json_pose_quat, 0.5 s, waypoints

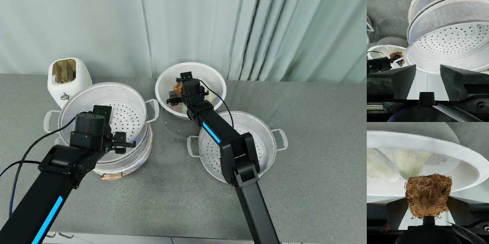R 664 -8 131, 81 25 -53, -27 96 5, 66. L 348 196 306, 65 -5 -76, 8 100 0, 40. Camera -5 -17 949, 54 1 -84, 0 -100 -1
{"right": {"position": [0.664, -0.008, 0.131], "rotation": [0.474, -0.108, 0.869, 0.087], "gripper": 0.066}, "left": {"position": [0.348, 0.196, 0.306], "rotation": [0.349, 0.040, 0.936, -0.013], "gripper": 0.040}}

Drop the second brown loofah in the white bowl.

{"right": {"position": [0.678, 0.006, 0.124], "rotation": [0.507, -0.113, 0.850, 0.087], "gripper": 0.026}, "left": {"rotation": [0.348, 0.040, 0.936, -0.014]}}
